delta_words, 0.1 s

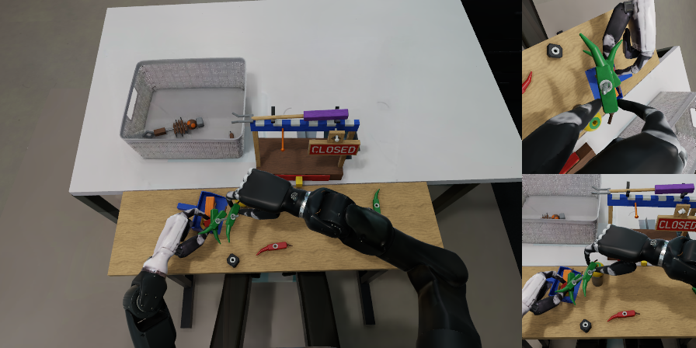R -85 676 260, -62 79 1, -71 -56 42, 16, tips 3 94 165, 2 131 184, -10 96 122, -27 101 119, -48 106 117. L -158 768 260, 79 49 36, -22 -33 92, 15, tips -4 107 162, -3 144 171, 7 109 114, 24 112 115, 42 111 114. Camera 862, -4 89 45, 100 4 0

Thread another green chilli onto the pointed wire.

R left 9 down 13 away 2 tipaway 0 close 16i500500500r500500500 L right 2 up 2 cw 1 close 15t500500500i500500500
